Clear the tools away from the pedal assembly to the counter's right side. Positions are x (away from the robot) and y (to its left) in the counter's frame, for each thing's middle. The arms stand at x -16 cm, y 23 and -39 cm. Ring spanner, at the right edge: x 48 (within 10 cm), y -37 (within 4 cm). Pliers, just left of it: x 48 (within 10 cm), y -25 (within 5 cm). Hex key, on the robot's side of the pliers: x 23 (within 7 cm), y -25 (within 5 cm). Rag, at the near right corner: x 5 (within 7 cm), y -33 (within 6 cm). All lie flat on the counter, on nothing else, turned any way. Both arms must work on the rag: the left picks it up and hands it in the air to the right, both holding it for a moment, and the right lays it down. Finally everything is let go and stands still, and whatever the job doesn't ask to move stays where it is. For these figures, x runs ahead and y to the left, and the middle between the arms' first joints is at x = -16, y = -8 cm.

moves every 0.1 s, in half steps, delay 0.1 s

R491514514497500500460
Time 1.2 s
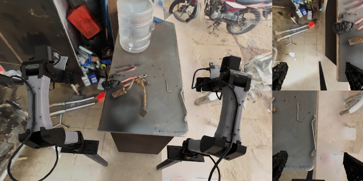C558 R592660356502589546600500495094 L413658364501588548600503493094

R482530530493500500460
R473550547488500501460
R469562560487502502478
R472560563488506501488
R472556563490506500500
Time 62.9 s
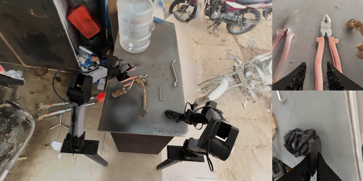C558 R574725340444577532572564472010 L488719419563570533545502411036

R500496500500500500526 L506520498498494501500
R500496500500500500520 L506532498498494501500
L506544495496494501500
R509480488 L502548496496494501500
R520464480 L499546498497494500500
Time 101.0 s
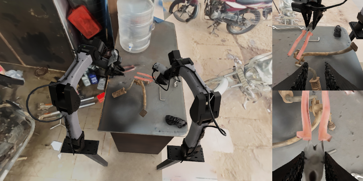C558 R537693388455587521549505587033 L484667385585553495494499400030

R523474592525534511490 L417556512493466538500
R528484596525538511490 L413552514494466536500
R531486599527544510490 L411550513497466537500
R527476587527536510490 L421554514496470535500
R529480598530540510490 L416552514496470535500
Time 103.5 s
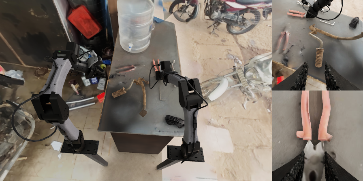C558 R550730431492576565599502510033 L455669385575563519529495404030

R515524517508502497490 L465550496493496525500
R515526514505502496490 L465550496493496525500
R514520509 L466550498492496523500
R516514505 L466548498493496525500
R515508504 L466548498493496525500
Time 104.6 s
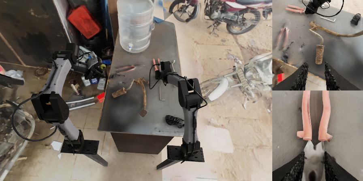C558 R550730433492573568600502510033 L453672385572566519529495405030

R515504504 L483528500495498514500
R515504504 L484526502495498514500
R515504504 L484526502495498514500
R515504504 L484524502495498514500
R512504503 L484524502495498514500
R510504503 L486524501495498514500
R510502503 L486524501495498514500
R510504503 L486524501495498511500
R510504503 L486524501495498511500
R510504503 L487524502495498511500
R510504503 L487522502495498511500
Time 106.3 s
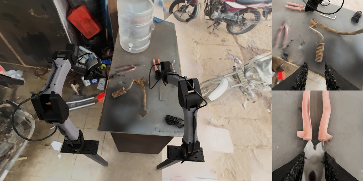C558 R550730433492573568599501510033 L452673384571568518529495404030

R507502500 L487522502497498512500
R507502500 L485522503495498511500
R506502498 L487520502497498512500
R504502499 L487522502497498512500
R506502498 L485522503495498511500
R507502500 L487522502495498511500
R504502499 L487522502495498511500
R503500500500500500532 L487522502495498511500
R500496500500500500532 L487522502495498511500
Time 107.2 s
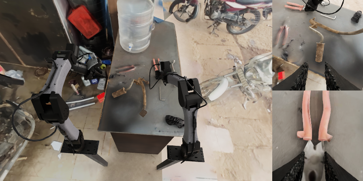C558 R550730433493573568599501510035 L452673384571568518529495404030

R500494500500500500528 L487522502495498511500
R493496498 L487520502495498511500
R493474498 L490516503496498508500
R493452498 L494514502496498505500
R492424496 L497510502
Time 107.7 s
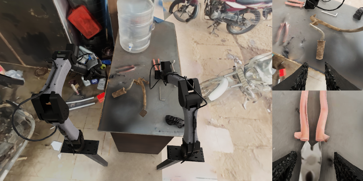C558 R551730433494573568600500509064 L451674384569570519530496405030

R492398496 L497510502
R496360478498498501500 L497510502
R499326461498496501500 L497510502
R496332468505496504500 L497508502
R495356484511498505500 L498510501
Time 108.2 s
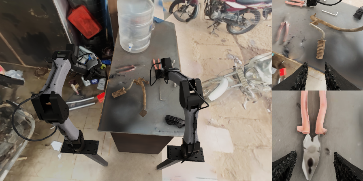C558 R552723429495580560600499509064 L451674384568571519530496405030

R498366464504496505500 L498510501
R503364436492496503500 L498510501
R502368442495496504500 L500508503
R502340434501496504500 L500508503
R505338422499494506500 L500506503
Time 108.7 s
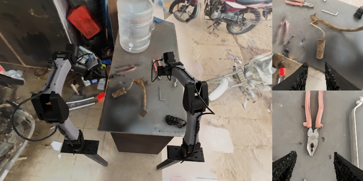C558 R553709422496583555600498510064 L451675384568571519530496405030

R504372430499496506500 L500506503
R504376425499496506500 L500506503
R506382416496496505500 L500506503
R507386408494496505500 L500506503
R505386412499494506500 L500506503
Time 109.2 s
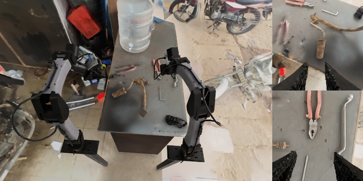C558 R555696411497587549599498510064 L451675384568571519530496405030

R503400426502496506500 L500506503
R502420432505496506500 L500504503
R501438437503496508500
R499448438503496508500
R499454448503496508500
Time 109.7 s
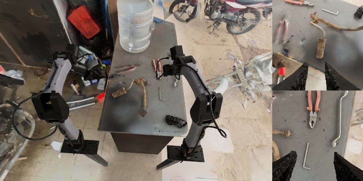C558 R557687401497589546599497511064 L451676384568571518530495405030

R497458452506496508500
R495460456506496508500
R495460456509496508500
R494454462512496509500
R494452468512496509500
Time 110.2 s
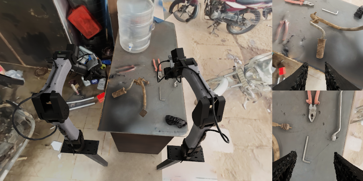C558 R558688395498590543599497511064 L451676384568571518530495405030

R491450474512496509500
R491452474512496509500
R491454474512496509500
R491454474512496509500
R490452480513496511500
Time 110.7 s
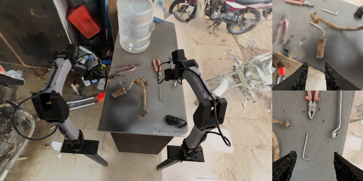C558 R558688393498590543599497511064 L451676384568571518530495405030

R490452483512496509500
R490454483512496509500
R490454483512496509500
R490454483512496509500
R490454483512496509500
R488454484512496509500
R489456485512496509500
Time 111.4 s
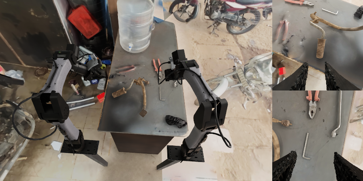C558 R558687392497590544599497512064 L451676384568571518530495405030

R492468489509498506500
R494480492506498505500
R492484493505498504500
R494482495505498504500
R492478496506498505500
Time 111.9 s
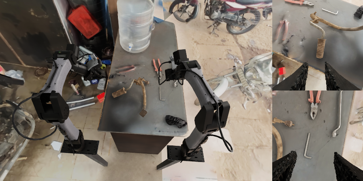C558 R558685391496589546599499512064 L451676384568571518530495405030

R495480496506498505500
R494480495506498505500
R495478496507498502500
R495478496507498502500
R495478496507498502500
R495478496507500502500
R495478496507500502500
R495478496507500502500
R496478498507500502500
R496478498507500502500
R498480497507500502500
R496480498505500504500
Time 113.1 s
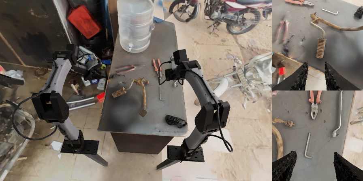C558 R558685391495589546599499512064 L451675384568571518531495405030

R496482498505500504500
R496482498505500504500
R496482498505500504500
R496482498505500504500
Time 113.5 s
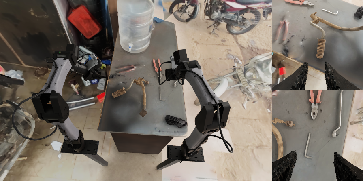C558 R558684391495589546599499512064 L451675384568571518531495405030

done
